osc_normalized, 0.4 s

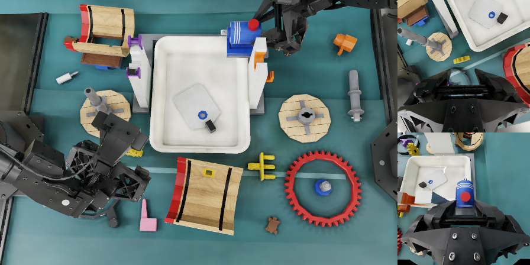R 279 -108 101, 0 70 -71, 100 1 1, 46. L -19 173 81, 48 -8 -87, -42 -90 -15, 67. Camera -176 0 785, 30 2 -95, 3 -100 -1

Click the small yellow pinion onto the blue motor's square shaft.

[0.000, 0.000, 0.000, 0.000, 0.000, 0.000, 0.02, 0.052, -0.004, -0.099, -0.197, 0.036, 0.333, -0.97]
